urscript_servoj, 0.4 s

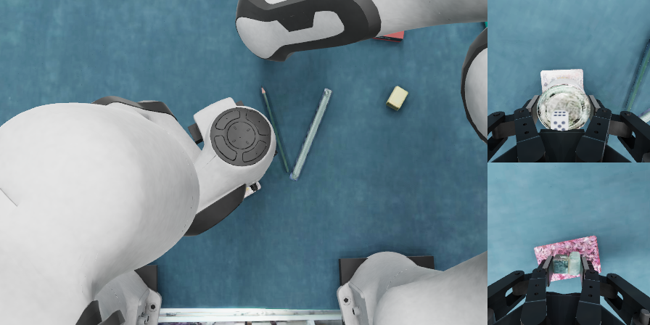R joints -3 30 23 -125 -23 151 95, 512 -42 30, 0 0 -100, -98 20 0, 32. L joints -25 4 -19 -169 8 173 -123, 222 17 32, 0 -1 -100, 44 -90 1, 56. Camera 122 37 869, 14 -4 -99, -3 -100 4
servoj([-0.0469, 0.5209, 0.4041, -2.1815, -0.4086, 2.6297, 1.6549]) # right
rq_move(158) # right
servoj([-0.4376, 0.0733, -0.3283, -2.9477, 0.1474, 3.0190, -2.1446]) # left
rq_move(88) # left

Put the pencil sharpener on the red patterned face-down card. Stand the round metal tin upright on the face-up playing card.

servoj([-0.0640, 0.4854, 0.4262, -2.1929, -0.3846, 2.6052, 1.6388]) # right
rq_move(86) # right
servoj([-0.4160, 0.0296, -0.3789, -2.9558, 0.0468, 2.9871, -2.0741]) # left
rq_move(10) # left
